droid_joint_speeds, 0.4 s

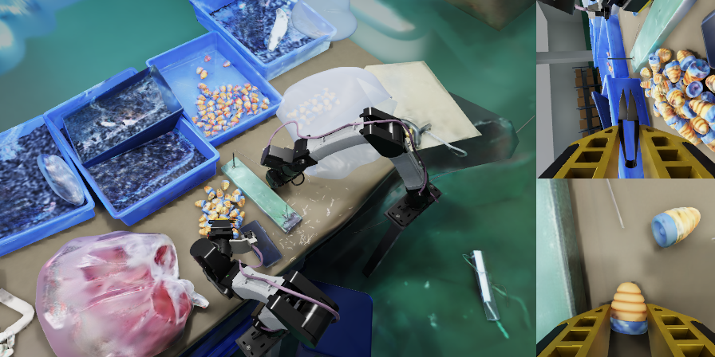R joints 43 123 83 -30 13 45, 369 -17 17, 40 5 -91, -6 -99 -9, 29. L joints 13 64 16 18 50 111, 294 252 138, 73 -61 -32, -27 17 -95, 16. Camera -168 474 1188, 40 -34 -85, -64 -77 0

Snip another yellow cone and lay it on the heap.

[0.13, -0.17, 0.27, -0.32, -0.53, -1.24, 0.81, 0.00, 0.00, 0.01, 0.00, 0.00, 0.00, 0.83]
